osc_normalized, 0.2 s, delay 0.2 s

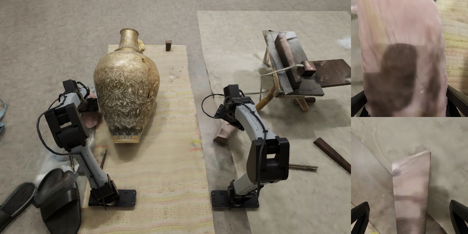R 337 -270 113, 28 -18 -94, -52 -85 1, 97. L 453 462 31, 39 7 -92, 21 -98 1, 78. Camera -139 -10 950, 51 1 -86, 1 -100 0

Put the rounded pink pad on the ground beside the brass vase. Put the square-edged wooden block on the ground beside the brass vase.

[0.000, 0.000, 0.000, 0.000, 0.000, 0.000, -1.00, 0.000, 0.000, 0.000, 0.000, 0.000, 0.000, -0.21]
